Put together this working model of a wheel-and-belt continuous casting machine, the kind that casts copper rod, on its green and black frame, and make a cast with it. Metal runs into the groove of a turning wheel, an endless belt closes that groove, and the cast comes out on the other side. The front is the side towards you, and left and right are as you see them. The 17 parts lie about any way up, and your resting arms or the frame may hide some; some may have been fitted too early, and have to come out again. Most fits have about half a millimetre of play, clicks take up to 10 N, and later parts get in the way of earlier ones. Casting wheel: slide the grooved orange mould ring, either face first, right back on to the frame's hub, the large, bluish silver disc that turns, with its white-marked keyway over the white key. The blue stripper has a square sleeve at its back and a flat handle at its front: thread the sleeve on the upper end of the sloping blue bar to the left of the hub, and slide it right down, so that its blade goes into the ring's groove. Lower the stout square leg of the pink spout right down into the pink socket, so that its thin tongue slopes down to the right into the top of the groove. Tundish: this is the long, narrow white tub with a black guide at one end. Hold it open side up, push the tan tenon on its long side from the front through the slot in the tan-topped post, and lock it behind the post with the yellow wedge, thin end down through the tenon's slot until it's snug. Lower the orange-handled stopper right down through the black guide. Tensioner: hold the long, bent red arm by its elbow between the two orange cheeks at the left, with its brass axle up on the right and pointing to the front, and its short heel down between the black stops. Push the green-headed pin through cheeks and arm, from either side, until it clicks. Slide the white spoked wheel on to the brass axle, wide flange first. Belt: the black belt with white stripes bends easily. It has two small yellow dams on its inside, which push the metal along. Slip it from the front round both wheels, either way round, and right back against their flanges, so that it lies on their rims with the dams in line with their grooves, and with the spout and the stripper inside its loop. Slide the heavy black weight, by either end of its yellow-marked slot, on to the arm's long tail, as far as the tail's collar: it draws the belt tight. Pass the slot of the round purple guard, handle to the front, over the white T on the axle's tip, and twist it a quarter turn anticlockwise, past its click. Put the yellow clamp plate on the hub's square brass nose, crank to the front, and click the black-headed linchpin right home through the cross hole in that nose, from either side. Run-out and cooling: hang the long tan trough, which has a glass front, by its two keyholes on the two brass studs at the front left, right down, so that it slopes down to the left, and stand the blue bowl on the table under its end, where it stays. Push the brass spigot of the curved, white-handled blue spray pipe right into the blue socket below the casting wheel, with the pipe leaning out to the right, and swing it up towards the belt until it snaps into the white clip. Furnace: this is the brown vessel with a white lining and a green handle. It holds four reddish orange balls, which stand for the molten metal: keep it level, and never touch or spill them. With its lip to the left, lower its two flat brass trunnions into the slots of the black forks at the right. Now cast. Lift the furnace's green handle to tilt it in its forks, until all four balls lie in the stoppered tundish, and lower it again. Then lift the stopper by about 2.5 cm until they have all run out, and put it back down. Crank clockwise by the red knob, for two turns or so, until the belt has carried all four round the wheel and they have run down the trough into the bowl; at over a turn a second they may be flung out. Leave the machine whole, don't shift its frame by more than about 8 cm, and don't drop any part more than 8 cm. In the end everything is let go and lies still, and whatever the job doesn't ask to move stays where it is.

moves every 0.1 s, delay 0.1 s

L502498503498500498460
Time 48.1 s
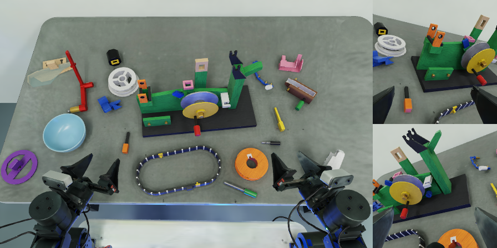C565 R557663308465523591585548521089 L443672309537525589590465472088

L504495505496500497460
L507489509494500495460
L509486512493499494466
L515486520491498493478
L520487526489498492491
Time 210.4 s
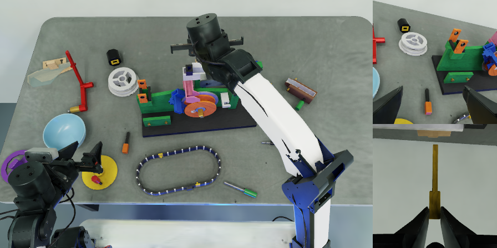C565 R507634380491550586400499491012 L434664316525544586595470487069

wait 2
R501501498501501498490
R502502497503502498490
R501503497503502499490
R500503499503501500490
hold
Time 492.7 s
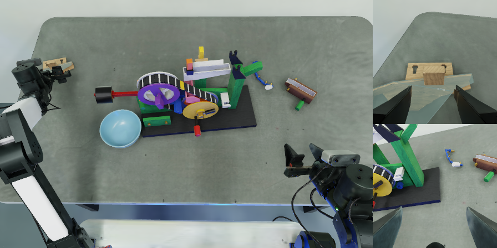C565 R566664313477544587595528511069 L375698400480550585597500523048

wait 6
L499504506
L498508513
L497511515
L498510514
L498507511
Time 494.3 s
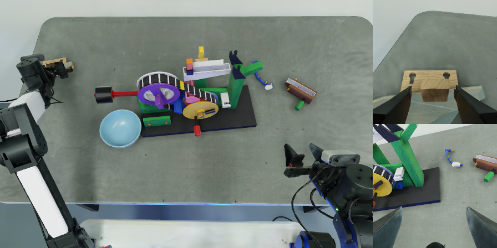C565 R566664313477544587595528511069 L373703408480549585597500523048

L499504506
L500503503500500500460
L501502501500500500460
L501501500500500500465
L501501500500500500471
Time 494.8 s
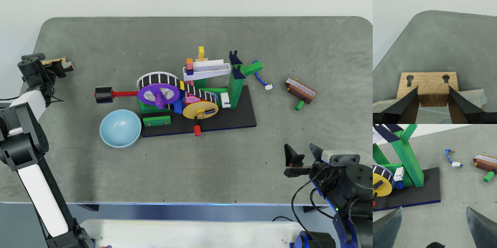C565 R566664313477544587595528511069 L372704410480549585597500523030

L501501500500500500471
L501501500500500500471
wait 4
L501492500
L501483500
L510473503500502504490
L519462509502504508490
L530450513503506513490
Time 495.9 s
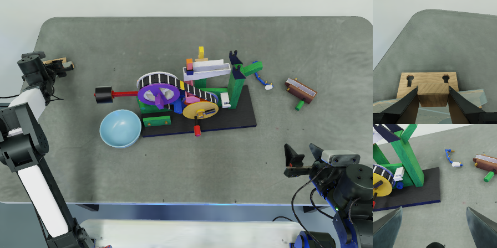C565 R566664313477544587595528511069 L376700410479550584597503522030

L534445512503507515490
L537444509503507517490
L538444508503507518490
L539446505503506518490
L540446503503506518490
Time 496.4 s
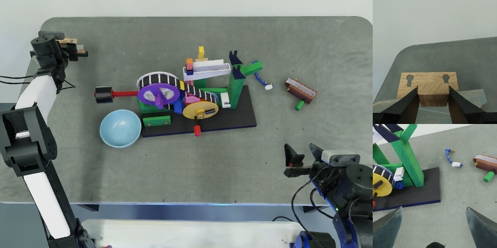C565 R566664313477544587595528511069 L395678415480543588596525510030

L539446500503506518490
L539446497503506518490
L539446494504505517490
L539446491504505517490
L538445488504504517490
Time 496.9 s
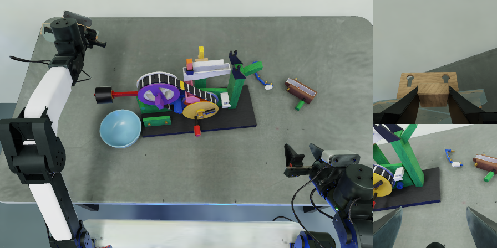C565 R566664313477544587595528511069 L416657414480534592587549501030

L537445486504504517490
L537446482505504516490
L536447480504504516490
L536449477504504516490
L538452474504505516490
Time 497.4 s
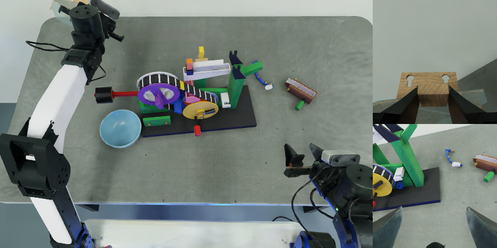C565 R566664313477544587595528511069 L435636407481524595573569497030

L535462476503506513490
L531471479502507511490
L528478481501507510490
L517484487501504507490
L520488486501505507490
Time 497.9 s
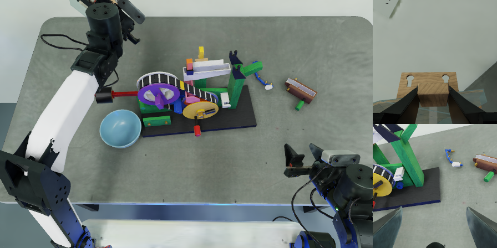C565 R566664313477544587595528511069 L452625398490520598559580490030

L524490484501508507490
L531488480501510508490
L522487486502508505490
L522490485501508506490
L526492483501510507490
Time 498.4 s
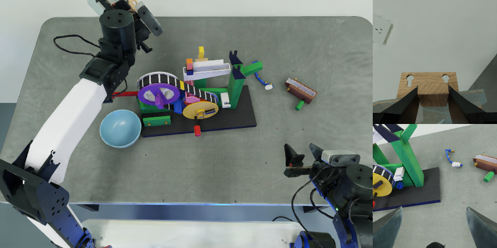C565 R566664313477544587595528511069 L463624392499520598549585483030

L533491479501512508490
L522490485502508505490
L520491484502508505490
L524492480502510506490
L530491476502512507490
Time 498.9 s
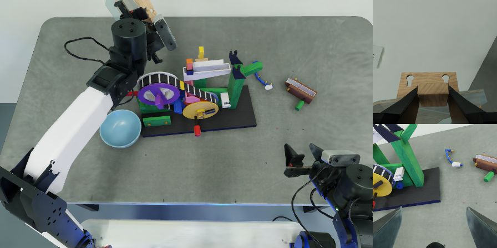C565 R566664313477544587595528511069 L475624384512521597537590476030

L532491474503513507490
L530492474503513508490
L529492474503513508490
L528491473504513507490
L527492471504513507490
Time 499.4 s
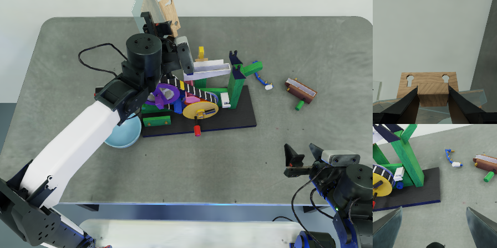C565 R566664313477544587595528511069 L490624372529522593520594472030

L526492471504513507490
L525491470505513507490
L524492469505513507490
L523493470505513506490
L522493469505513506490
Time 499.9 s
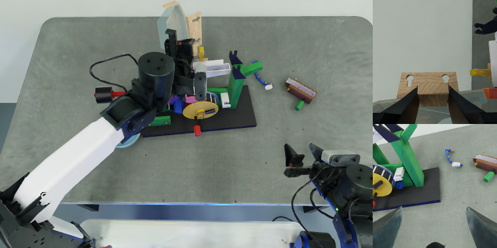C565 R566664313477544587595528511069 L503624358545522586502596474030

L521494468505513507490
L519494470505512507490
L516501469505512509490
L514507468505513512490
L509504476503510509490
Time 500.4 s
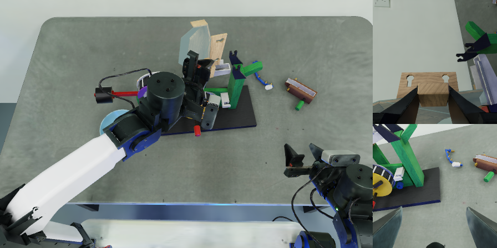C565 R566664313477544587595528511069 L512627344558526577484597480030

L503511483502508512490
L497520485502507515490
L493530486500507519490
L489532490499506520490
L491518494500503513490
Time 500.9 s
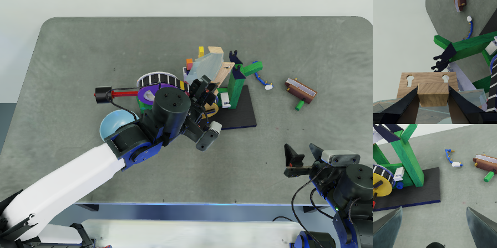C565 R566664313477544587595528511069 L512639338558541571457589483030

L488518496500503513490
L484522497499503515490
L486519497499502513490
L484520496498502513490
L481523496498503515490
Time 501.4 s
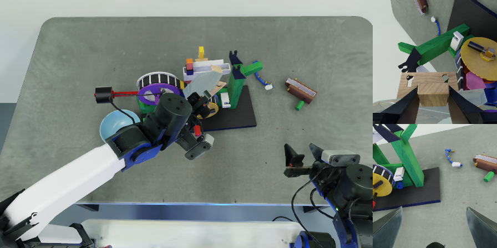C565 R566664313477544587595528511069 L507650336551555567439577483030

L484519496498502513490
L482519496498503513490
L480522495498504515490
L483519495497503513490
L481519494497503513490
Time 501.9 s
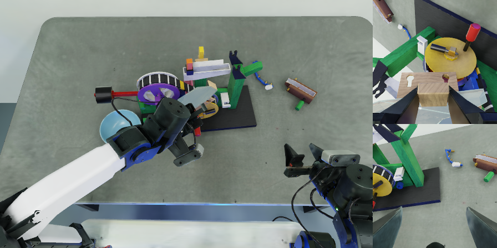C565 R566664313477544587595528511069 L499663334539569561422560483030

L478522493497504515490
L481518494497504513490
L479518495497504514490
L476521495496504515490
L479519495497503513490
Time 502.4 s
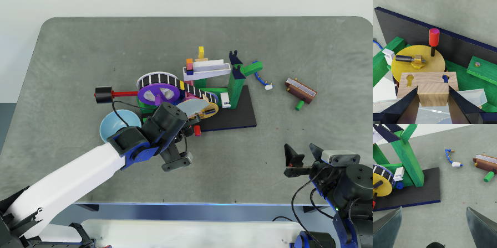C565 R566664313477544587595528511069 L490673331527579555410541485030

L478520497497503514490
L476523499498503515490
L478521498497503514490
L477520502498502514490
L479518506499502512490
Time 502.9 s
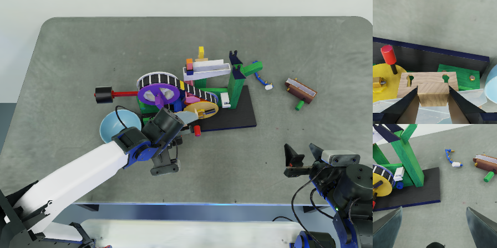C565 R566664313477544587595528511069 L481683331511585551403520488030

L479518506500502512490
L487509504501501507490
L490506503501501506490
L490506502500501506490
L488508502500501506490
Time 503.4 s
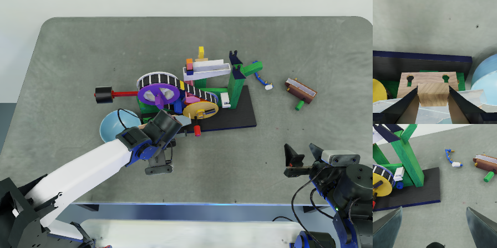C565 R566664313477544587595528511069 L475690332501586550401507490030

L489506502500500505490
L492503502501500504490
L494500504501500503490
L494500506
L494499507
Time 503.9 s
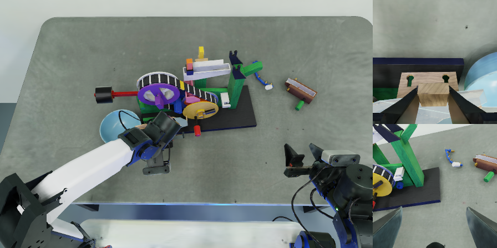C565 R566664313477544587595528511069 L473693334497586550401502490030

L495498508500500501490
L498497505
L499496502
L499496500
L499496500
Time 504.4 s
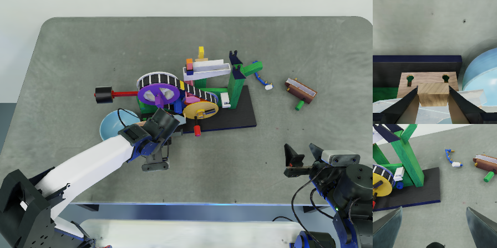C565 R566664313477544587595528511069 L472694336496586550401501489030

L499496500
L499496500
L499496500
L499497500
L499498499
L499498499
L499498499
L498497502
L497496504500501500490
L498496504
L499497501
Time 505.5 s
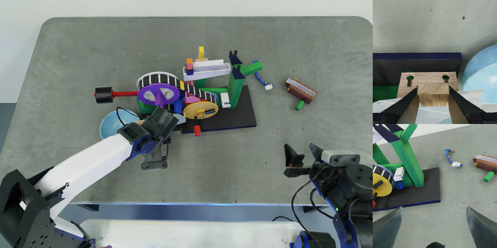C565 R566664313477544587595528511069 L471693337496586550401501490030

hold
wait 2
L501498500
L501498501
hold
hold
